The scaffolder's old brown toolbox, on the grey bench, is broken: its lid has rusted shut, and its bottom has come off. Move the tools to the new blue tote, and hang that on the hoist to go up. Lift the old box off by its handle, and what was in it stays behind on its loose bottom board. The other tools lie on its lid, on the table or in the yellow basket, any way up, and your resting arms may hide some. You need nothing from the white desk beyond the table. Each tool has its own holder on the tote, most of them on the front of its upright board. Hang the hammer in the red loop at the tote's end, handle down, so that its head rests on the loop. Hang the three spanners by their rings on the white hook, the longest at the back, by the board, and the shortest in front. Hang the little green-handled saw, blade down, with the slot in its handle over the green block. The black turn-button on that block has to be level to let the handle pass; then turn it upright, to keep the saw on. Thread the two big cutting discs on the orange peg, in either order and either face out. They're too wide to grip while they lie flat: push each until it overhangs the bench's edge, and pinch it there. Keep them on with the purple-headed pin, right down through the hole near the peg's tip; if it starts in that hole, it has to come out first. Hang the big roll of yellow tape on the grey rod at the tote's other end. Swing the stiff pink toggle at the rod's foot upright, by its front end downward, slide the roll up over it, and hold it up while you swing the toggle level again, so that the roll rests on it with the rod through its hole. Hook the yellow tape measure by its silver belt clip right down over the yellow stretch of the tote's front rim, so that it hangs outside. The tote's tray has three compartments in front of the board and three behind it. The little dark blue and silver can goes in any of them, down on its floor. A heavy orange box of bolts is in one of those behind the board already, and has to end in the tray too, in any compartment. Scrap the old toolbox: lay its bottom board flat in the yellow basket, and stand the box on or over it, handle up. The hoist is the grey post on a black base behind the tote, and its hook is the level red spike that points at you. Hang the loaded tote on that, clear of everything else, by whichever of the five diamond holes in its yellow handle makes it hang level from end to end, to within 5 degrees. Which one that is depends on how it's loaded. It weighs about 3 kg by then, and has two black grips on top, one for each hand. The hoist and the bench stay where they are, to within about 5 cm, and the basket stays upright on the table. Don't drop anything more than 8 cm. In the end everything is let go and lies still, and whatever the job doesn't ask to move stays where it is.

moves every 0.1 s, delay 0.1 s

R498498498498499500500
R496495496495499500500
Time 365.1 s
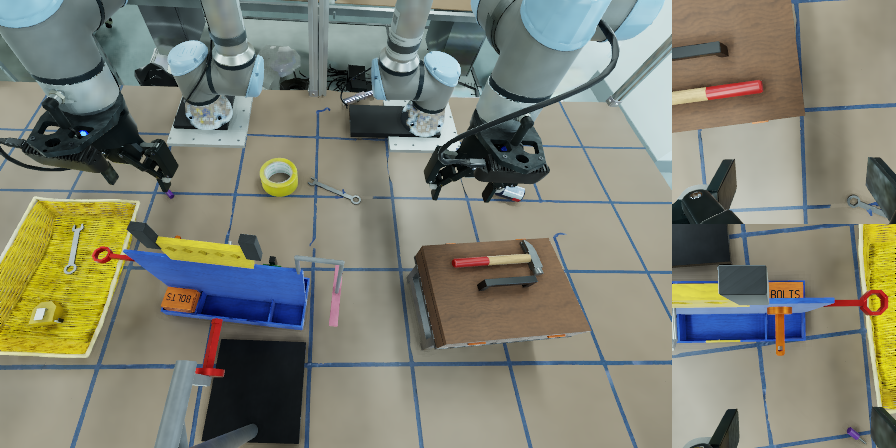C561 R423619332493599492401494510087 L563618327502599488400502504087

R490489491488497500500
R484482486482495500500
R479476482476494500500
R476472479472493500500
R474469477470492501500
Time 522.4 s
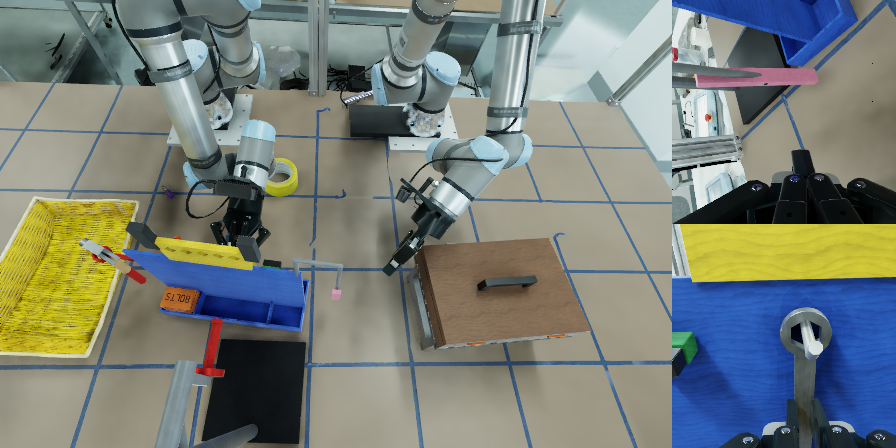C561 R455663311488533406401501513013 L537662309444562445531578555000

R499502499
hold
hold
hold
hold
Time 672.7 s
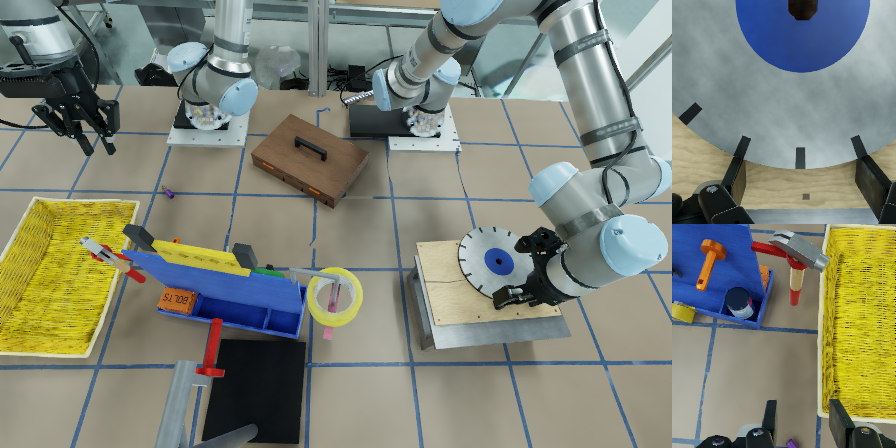C561 R391627358503594466400500491039 L609673296500600499600500508076

L501447497
L500451498
L500463499
L500479500
L500491500
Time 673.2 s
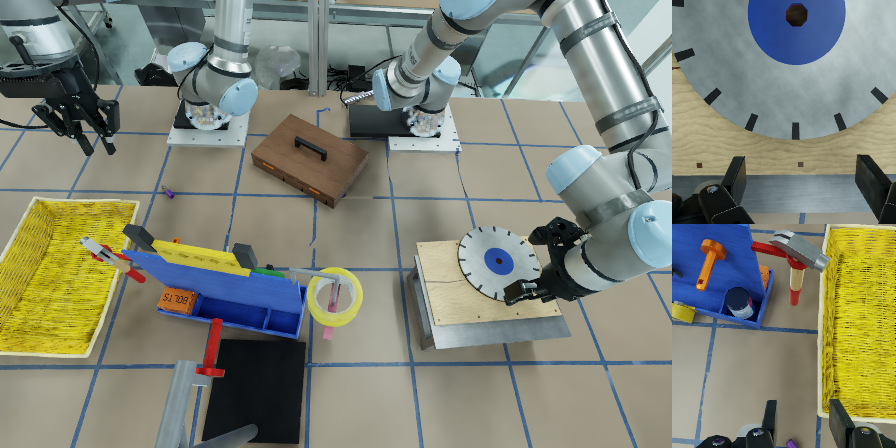C561 R391627358503594466400500491039 L609661295500600500600500508076

L500500500
L500500500
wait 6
L499494501
L498487502
L495468506
L492451508
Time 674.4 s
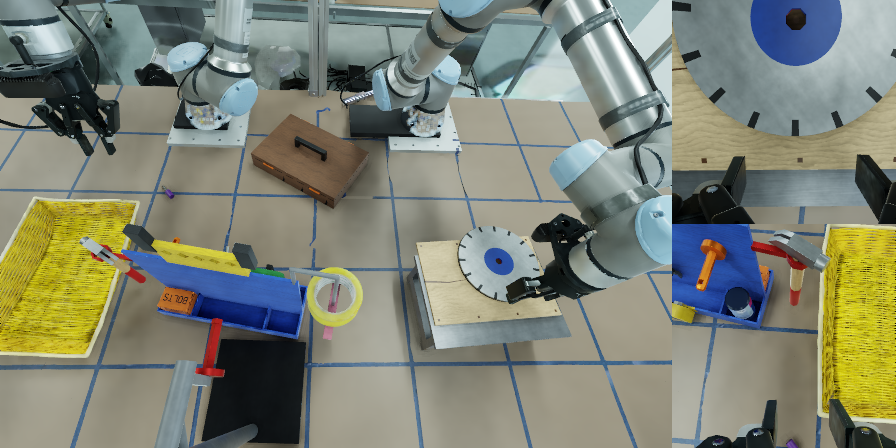C561 R391627358503594466400500491039 L609659296500600500600500508076

L489435511
L487423513
L486416515
L486412516
L486410516
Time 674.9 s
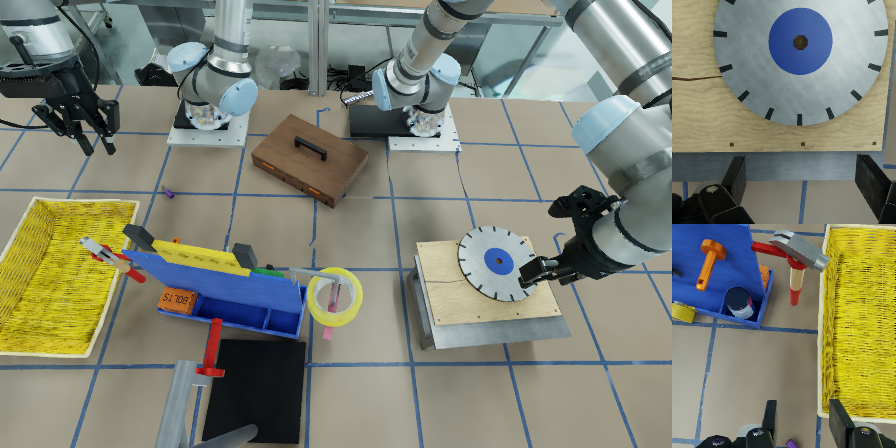C561 R391627358503594466400500491039 L606640299500600500600500508076

L489431513
L489431513
L488430513
L487423514
L489438511
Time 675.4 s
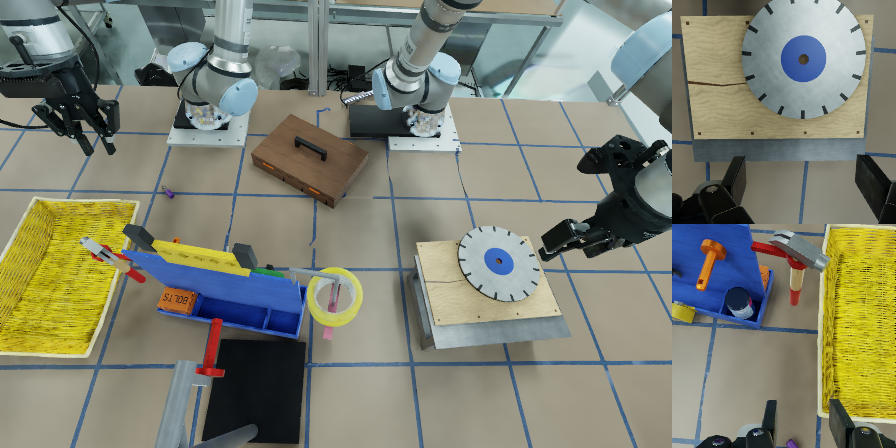C561 R391627358503594466400500491039 L603617303500600500600500508076

L492456508
L495475505
L497487503
L498494502
L499497501
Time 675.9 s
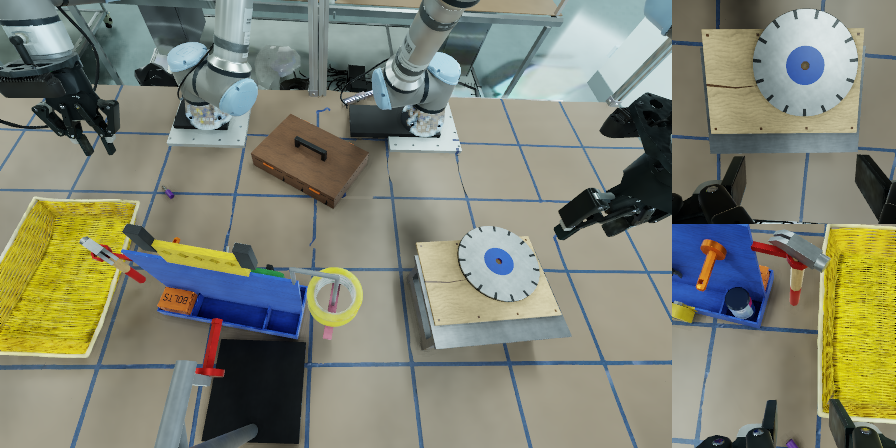C561 R391627358503594466400500491039 L601604305500600500600500508076

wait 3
R501501498501499501500
R504502493501497503500
R509503485501493506500
R515504475500489510500
R524506464499485514500
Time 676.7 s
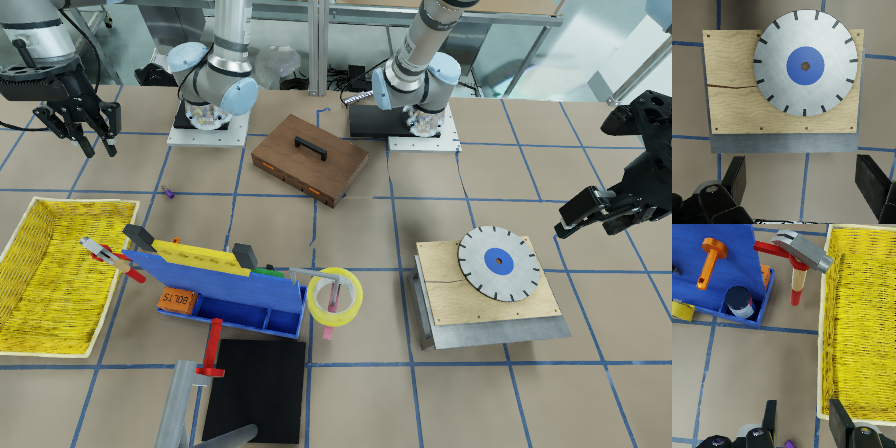C561 R392628357502594466401498488039 L601604305500600500600500508076

R535508454497481518500
R549509444495478522500
R566509437493476524500
R584509433490474526500
R604508433487473527500
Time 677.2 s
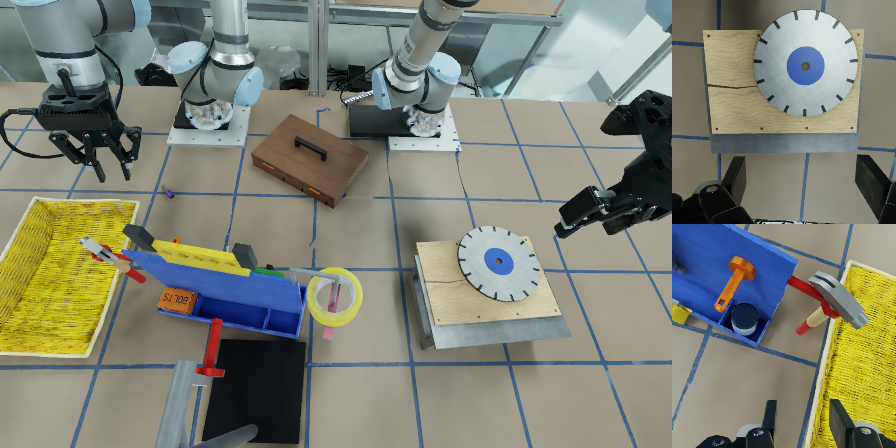C561 R403631343491593463407479469039 L601604305500600500600500508076

R587505449489479520500
R602504455486479520500
R618504463484479518500
R597503474487483514500
R615503481484482514500
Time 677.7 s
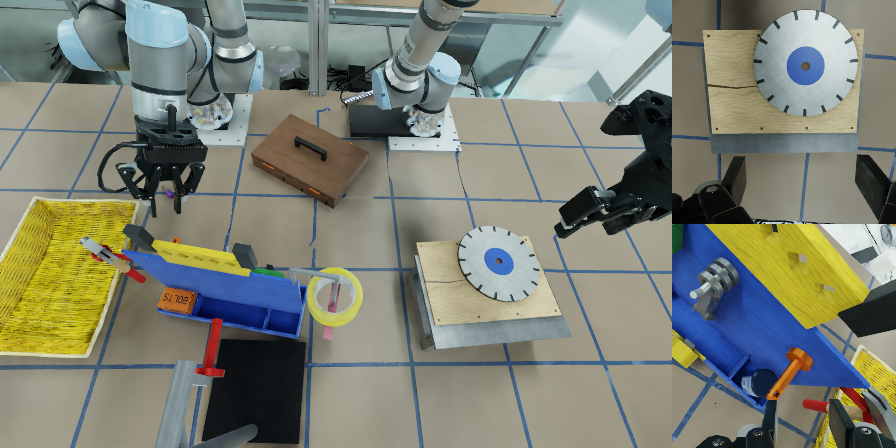C561 R432633326481583448425454453039 L601604305500600500600500508076

R629503493482481513500
R605502498485485510500
R619502509483484509500
R626503522481484508500
R601502521485487506500
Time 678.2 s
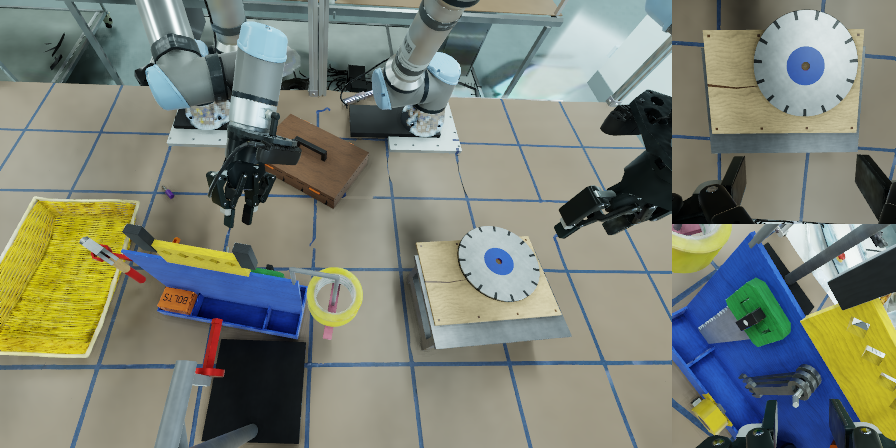C561 R466634323481571432441437450039 L601604305500600500600500508076

R607503532484487505500
R605503542484487503500
R605504550483487502500
R598504554484488501500
R582504551486490500500
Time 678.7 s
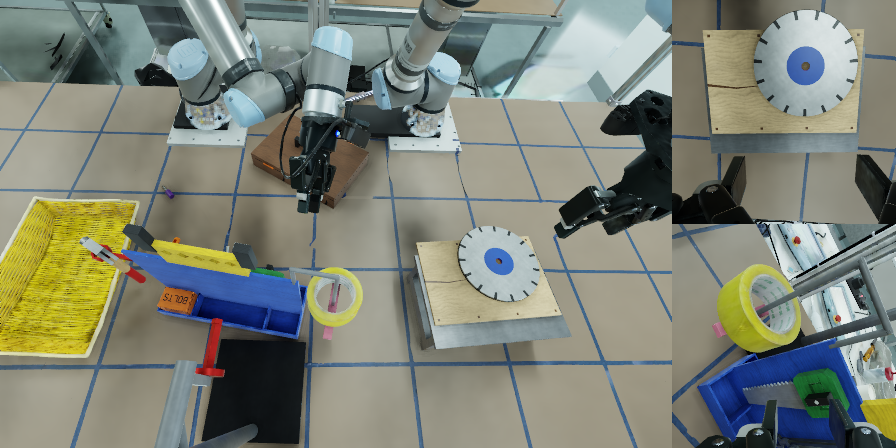C561 R498634332488557419452425454039 L601604305500600500600500508076

R560503541490493500500
R539502528494495500500
R522501516496497500500
R512501508
R506500504
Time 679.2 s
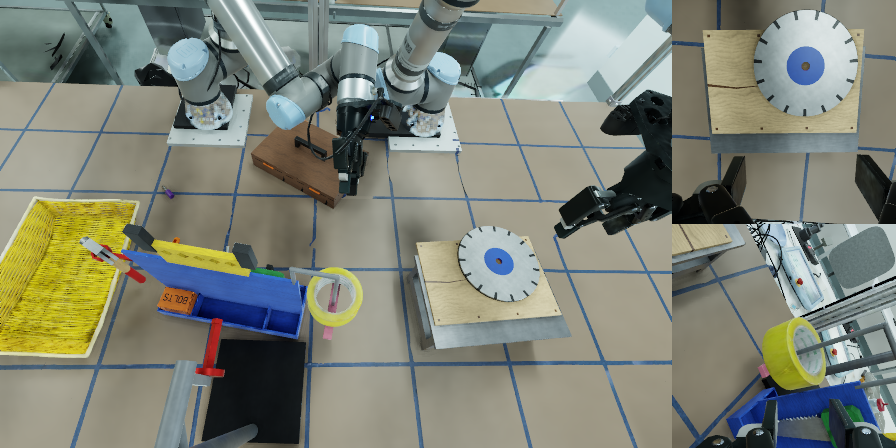C561 R516635343494549413455421458039 L601604305500600500600500508076

R503500502
hold
hold
R507501498500499501500
R525502493498496503500
R553504486496492506500
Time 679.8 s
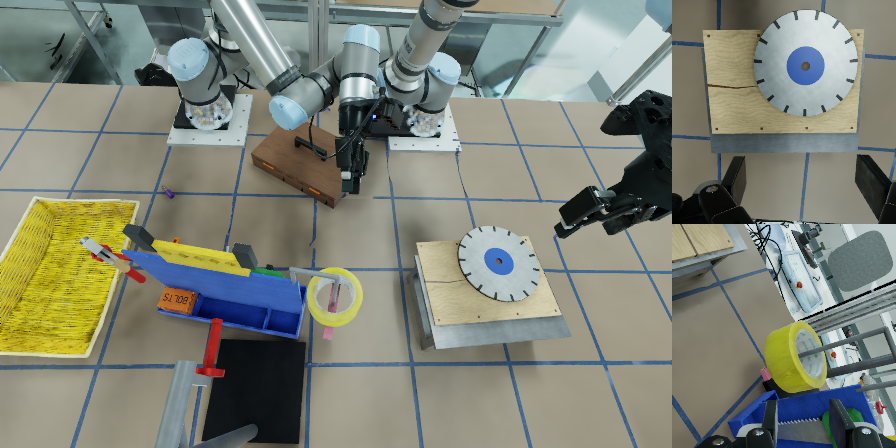C561 R517635344495548413456420459039 L601604305500600500600500508076

R584510481493487509500
R614518480490482513500
R637530484488478516500
R612527490490482513500
R619538498488481514500
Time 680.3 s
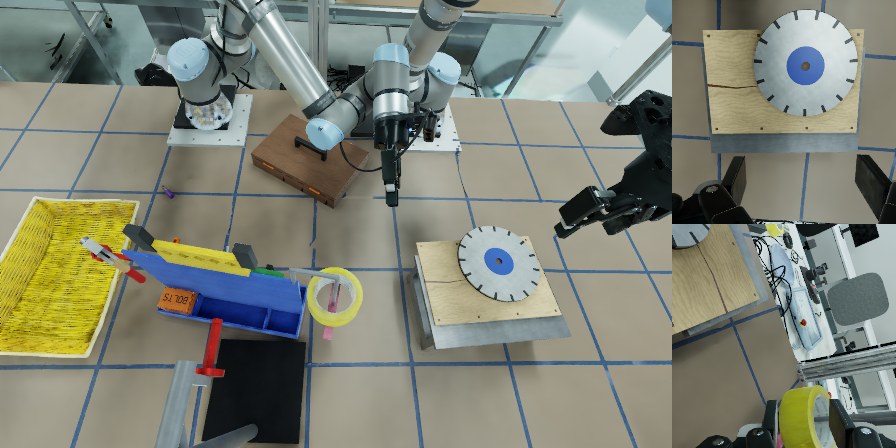C561 R543639338503541409470414459039 L601604305500600500600500508076

R622549508487481515500
R596541509489485512500
R600551518488485513500
R596557526488485513500
R592562533487485513500
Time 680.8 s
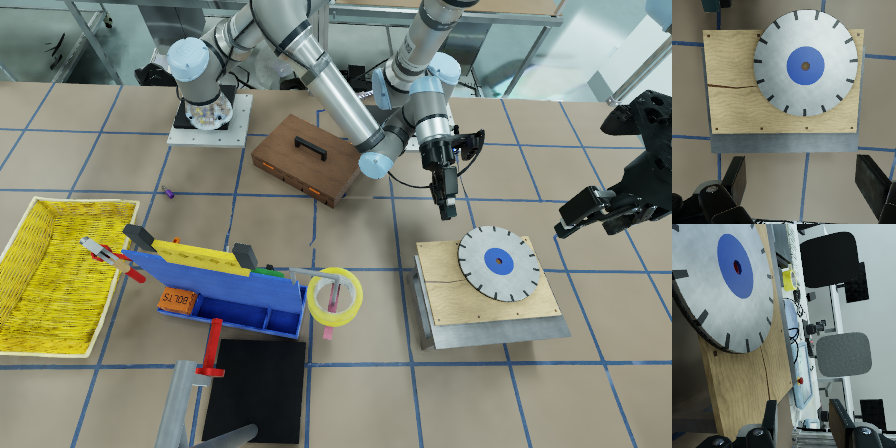C561 R576651339515532406490406467039 L601604305500600500600500508076

R580560535488487512500
R560550531490490509500
R538535522493493506500
R522521513496496504500
R511511507498498502500
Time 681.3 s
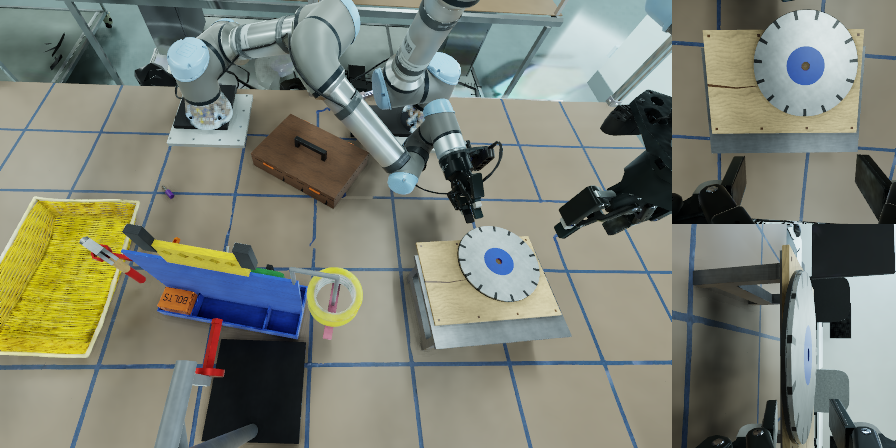C561 R598667347524523406504403477039 L601604305500600500600500508076

R505506503
R502503502
R501502501
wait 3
R502501495
R503502491
R503502488
